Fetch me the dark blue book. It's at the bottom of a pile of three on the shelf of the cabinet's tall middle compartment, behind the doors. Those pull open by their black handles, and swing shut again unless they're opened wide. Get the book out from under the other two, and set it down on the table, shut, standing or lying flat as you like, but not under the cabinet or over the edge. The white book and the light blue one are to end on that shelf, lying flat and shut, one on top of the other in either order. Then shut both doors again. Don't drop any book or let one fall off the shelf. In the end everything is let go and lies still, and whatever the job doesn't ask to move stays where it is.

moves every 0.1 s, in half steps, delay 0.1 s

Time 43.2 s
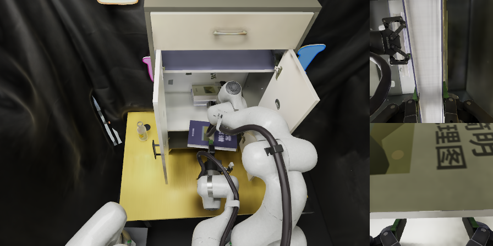C557 R555768452498593538600500505091e574659325 L540773398506504600499600496035e498713243

R506518540510504499500 L440494423488504499490
R506520540510504499500 L436496421488504499490
R506516540512502499500 L438498429488502499490
R506514538512502499500 L443522435484500499490
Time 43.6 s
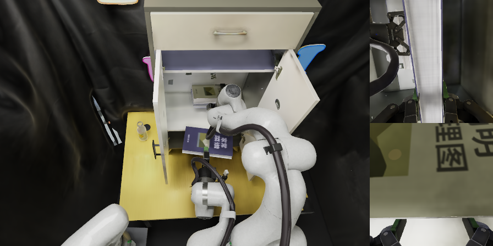C557 R555772451497593537600501505091e574660326 L532772387509510599499600491035e492711234

R506510534512502499500 L449546443478498501490e472488463
R506504532512504497500 L458554454478498501490e483494479
R505500526512504497500 L469570474476496501490
R503496522512504497500 L479580487476494499490
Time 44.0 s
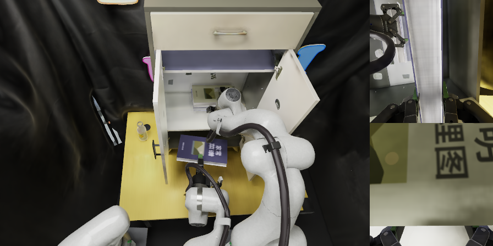C557 R555777450497593537600501505091e574661327 L526777379509518598498598482035e488709228

R503496516510502497500 L488596495474494501490
R501498512506504498500 L494578500480494501490
R502502506506504498500 L500582502478494499490
R502508498504504498500 L506588502476494499490e532514544
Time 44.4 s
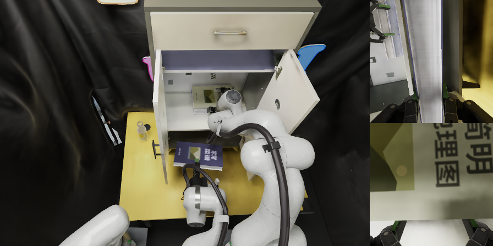C557 R556777451497591540600501505090e574661327 L522789377506530595498595470035e490709231

R502514492 L508600500474494497490e535520548
R503512490 L510580501480496499490
R503512480 L508584504480496499490
R503510472 L510590501480496499490
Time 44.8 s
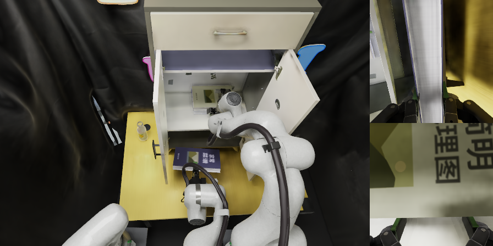C557 R556778450496591541600502505090e574661327 L521801377503540591498591460035e494710237

R502506470 L510590501480496499490
R503496450 L510600501480494499490
R504486432 L510606503482494497490
R505484440 L512584503486496499490e522540537
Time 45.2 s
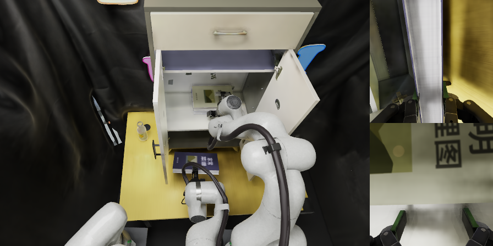C557 R556779446496591541600502505090e574659325 L520812377500549587500587451035e497711243

R506470430498504496500 L514586503486498499490
R508458423494504496500 L516592501488498501490
R507464438496504496500 L516578501490500501490e516540533
R506456430492504498500 L514578501490500501490
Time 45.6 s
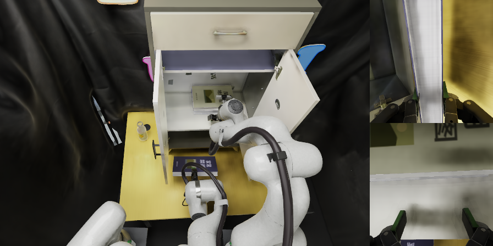C557 R556776437497591541600501506090e574654318 L520823377498554584502584446035e500715249

R506450424488504499500 L514572503492498500490
R506444414486504499500 L514574503490498499490
R509438409484502497500 L514558503492498500490e512528529
R511434405484502497500 L514540503
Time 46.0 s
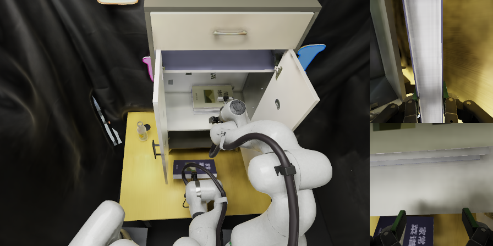C557 R557769428497593538600501504090e574649308 L520832376497558581503581442035e502717253

R511434405486500497500 L514524503
R511436405488496499500 L514518499
R511440409490494499500 L514516497
R512446417490494499500 L514516497
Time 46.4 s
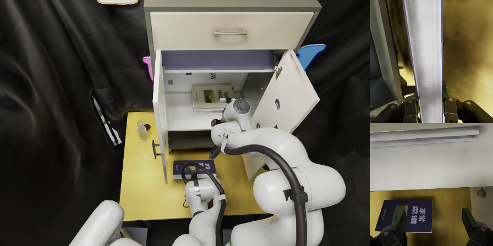C557 R558760415498595532600501505090e574644294 L520834377496559581503581441035e503719255

R510454429492494498500 L510514497
R509464439494492498500 L506510500
R507472452496490498500 L502506502
R506478460498490498500
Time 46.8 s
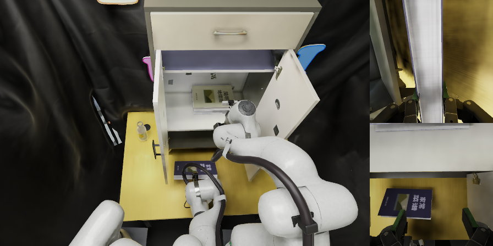C557 R559754406497596529600500509090e574642282 L521836377497559581502581441035e503720255

R504482468498492500500
R505484474498492500500
R505484476498492500500
R503484478498494500500
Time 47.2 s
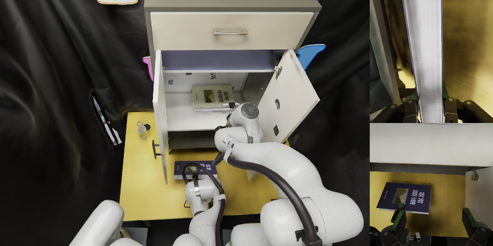C557 R560752401497595530599499514090e574641276 L521836377497559580502580441035e503720255

R501484480498494500500
R499484482
R499486488 Le500490506
R498490492 Le500490506
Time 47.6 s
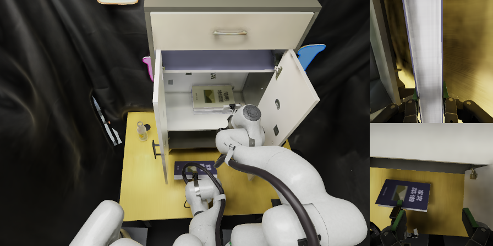C557 R561751399496595530599499517090e575641273 L521836377497560580502580440035e503720255

R498492496
R496494498
R496494500
R496492500
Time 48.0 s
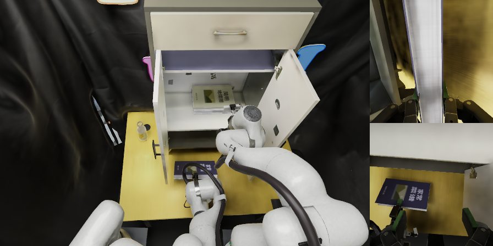C557 R561751398496595530599498517090e575641272 L521836377497560580501580440035e503720256

R496492502
R498492504
R498494506
R498496506
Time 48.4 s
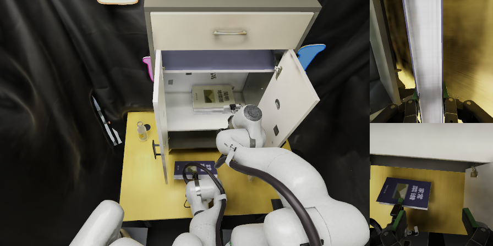C557 R561750397496596529599499517090e575641272 L522836377497560580502580440035e503720256

R498500504
L498502498
R500504502 L498502498
R500504502
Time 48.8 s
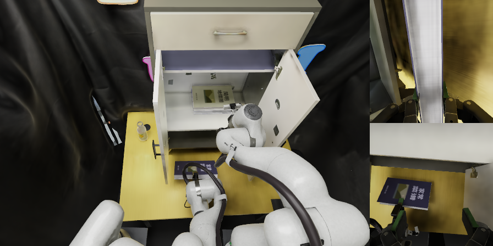C557 R561749398496596529599499517090e575641272 L522836377497560580502580440035e503719256

R500504502
R500504502
R500504502
hold
hold
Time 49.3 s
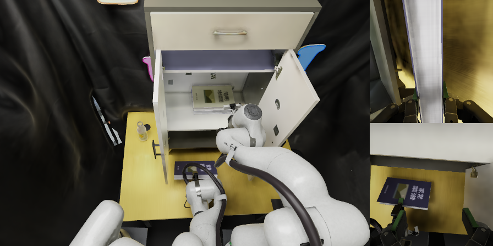C557 R561750398496596528599499517090e575641272 L522836377497560580502580441035e503719256

hold
hold
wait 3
R505486476502488502460 L498512500e500520494
R509472447504478502460 L498524500e500528496
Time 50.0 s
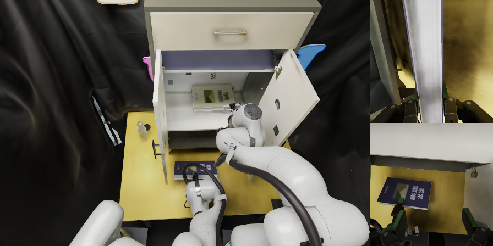C557 R561750398495596528598499517090e575641272 L522836377497560580502580441035e503719256

R509470443504478502460 L498526500
R512462421504472500460 L498532502
R513456405504468500460 L500534506
R511458403504468500460 L503534510
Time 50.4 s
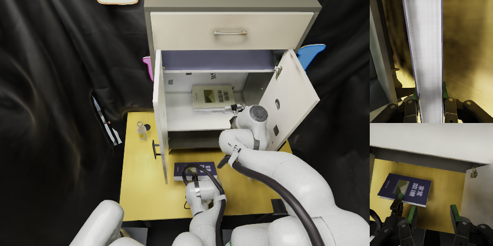C557 R562746393492596529596500527053e577642265 L521838376496560580503580440035e503720256

R513456397506466502460 L505536512504502500514
R512456393508462502462 L507538514504504500514
R511462399508466502472 L507536514504502500514e503538510
R509460397508464502482 L507544512502502500516e503540514
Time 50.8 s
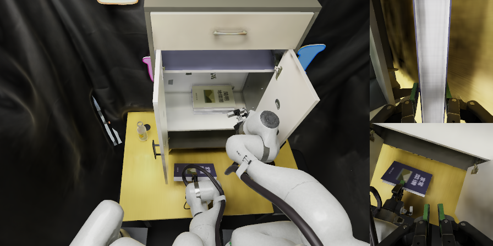C557 R564740382488595528591499542013e581645250 L521840376496560580503580440046e503722257

R508460393508462502493 L505552510500502500510
R507464404506464502500 L502556508498504500507
R511462401508464502500 L502560508498504500510
R513462399508462502500 L501562510498504500510e503546526
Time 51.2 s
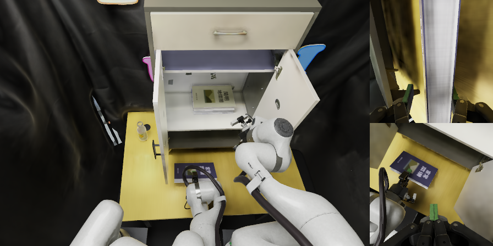C557 R566734370482594527583500555000e585652234 L522843377496559581504581441060e504723258

R513468407508466500500 L498562508498504502507e505540528
R523472407512464499500 L498558506
R533478406514462501500 L498554508
R534486414514466501500 L498548508
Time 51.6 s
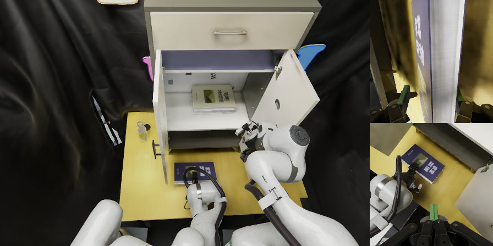C557 R568728358476594526573500568000e589662221 L522847377497558581503581442069e504725260

R548500423518468505500 L496542502
R562514431522470507500 L496540498e503520518
R565524443522474507500 L496536496e503514516
R572536452522480509500 L495532476
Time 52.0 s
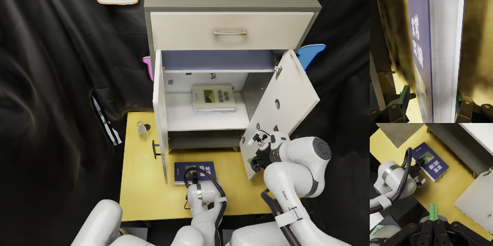C557 R575726348468590528562498578000e593674210 L522849378497558581503581442069e504726261

R574544464524482509500 L496528456
R569544472522486509500 L495522446
R569548476522486509500 L492514432
R571548478523486511500 L488506425
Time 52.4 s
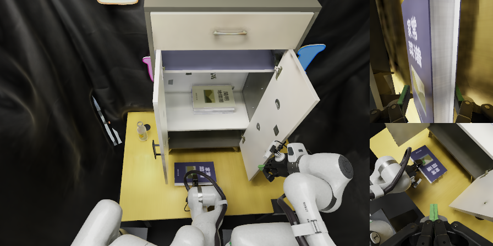C557 R587730344459585534557494582000e591684204 L523851374497558582502582442069e504725261

R565546483522488509500 L482502427
R567546484522488509500 L466484426496496502500
R571546486522488509500 L452470424494492502500
R569542488522488507500 L442468425492490502500
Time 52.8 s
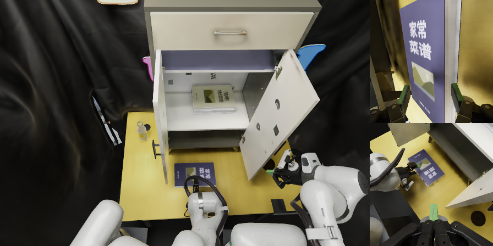C557 R597736341451578539553491584000e590688201 L523848367498557582502582443069e503720256

R570542494520490509500 L434462421492488504500
R570544498518490509500 L430460420492490504500
R572550502518490509500 L428456418490490507500
R556542505514490505500 L438468431490492507500
